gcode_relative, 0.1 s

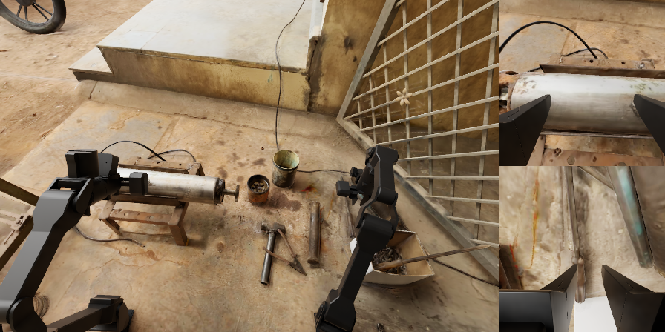R 385 -485 73, -14 -2 -99, -14 -99 4, 25. L 346 302 272, 75 -2 -66, -3 -100 0, 86. Camera -68 -68 863, 62 0 -78, 1 -100 1

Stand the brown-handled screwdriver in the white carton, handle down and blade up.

T1 G91 G1 X1.2 Y2.8 Z-3.2 A0.7 B0.4 C1.2 S25.5
